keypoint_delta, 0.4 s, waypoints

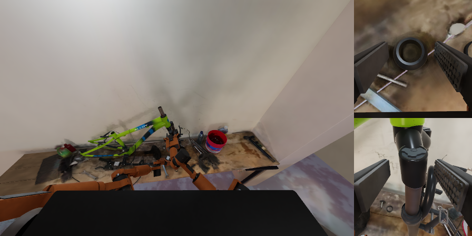R -45 636 525, -12 36 93, 95 -24 22, 56. L -68 1036 479, 25 87 43, 87 0 -49, 59. Base. Camera 1054, 0 66 75, 100 -1 0

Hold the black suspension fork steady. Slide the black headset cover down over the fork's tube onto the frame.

R501500500534492508470508493 L498502499478500511520500488 B500500501
